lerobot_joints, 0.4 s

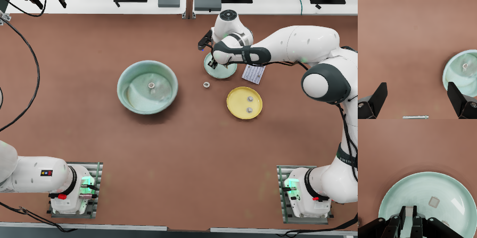R joints 18 50 18 -82 -18 130 -12, 615 -145 26, 0 1 -100, 80 -60 0, 17. L joints 2 8 0 -88 -3 97 0, 612 523 417, 3 -5 -100, 1 -100 5, 89. Camera -55 37 1038, 33 1 -94, 1 -100 -1
{"right_j1.pos": 17.7, "right_j2.pos": 50.4, "right_j3.pos": 17.9, "right_j4.pos": -82.1, "right_j5.pos": -18.2, "right_j6.pos": 130.3, "right_j7.pos": -12.0, "right_grip.pos": 19, "left_j1.pos": 1.7, "left_j2.pos": 7.9, "left_j3.pos": 0.2, "left_j4.pos": -88.3, "left_j5.pos": -2.9, "left_j6.pos": 97.2, "left_j7.pos": 0.3, "left_grip.pos": 100}

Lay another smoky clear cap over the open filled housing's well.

{"right_j1.pos": 19.7, "right_j2.pos": 36.9, "right_j3.pos": 20.4, "right_j4.pos": -101.1, "right_j5.pos": -17.2, "right_j6.pos": 135.0, "right_j7.pos": -4.5, "right_grip.pos": 5, "left_j1.pos": 1.7, "left_j2.pos": 7.9, "left_j3.pos": 0.2, "left_j4.pos": -88.3, "left_j5.pos": -2.9, "left_j6.pos": 97.2, "left_j7.pos": 0.3, "left_grip.pos": 100}
